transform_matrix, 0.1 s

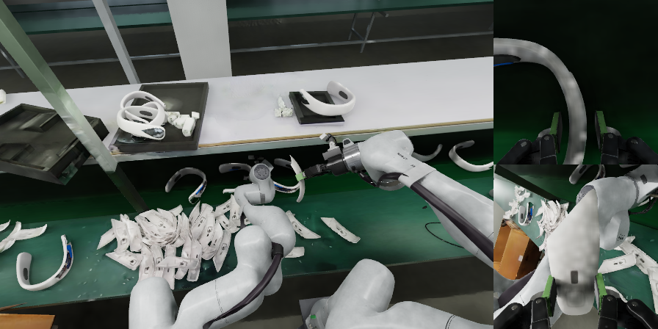R 416 -217 383, 16 78 -60, 44 -60 -67, 46. L 706 -74 9, 54 3 -84, -3 -100 -5, 43. Camera -81 21 1073, 64 -4 -76, -10 -99 -3
right matrix: 0.882 0.444 0.159 0.416 0.159 -0.599 0.785 -0.217 0.444 -0.667 -0.599 0.383; gripper: 0.046
left matrix: 0.839 -0.031 0.544 0.706 -0.055 -0.998 0.028 -0.074 0.542 -0.053 -0.839 0.009; gripper: 0.043

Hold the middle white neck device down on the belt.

right matrix: 0.882 0.443 0.159 0.416 0.159 -0.599 0.785 -0.217 0.443 -0.667 -0.599 0.383; gripper: 0.006
left matrix: 0.838 -0.030 0.545 0.706 -0.056 -0.998 0.032 -0.074 0.543 -0.058 -0.838 0.012
